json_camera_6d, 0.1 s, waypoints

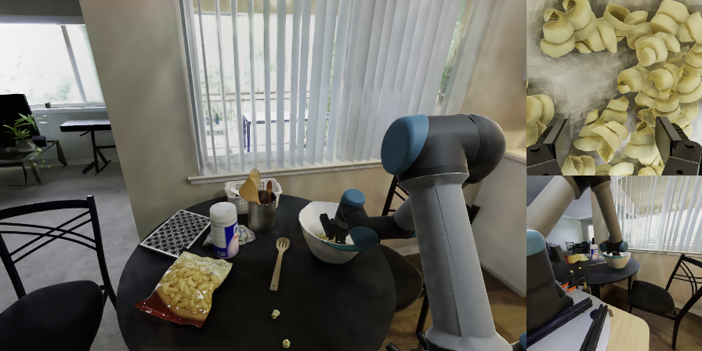R 297 288 1065, -5 74 67, -15 -67 73, 60. Camera 744, 0 -91 -41
{"arm": {"position": [0.297, 0.288, 1.065], "rotation": [-0.987, 0.068, -0.143, -0.151, -0.671, 0.726], "gripper": 0.060}}

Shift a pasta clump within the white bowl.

{"arm": {"position": [0.295, 0.281, 1.061], "rotation": [-0.987, 0.068, -0.142, -0.151, -0.671, 0.726], "gripper": 0.061}}
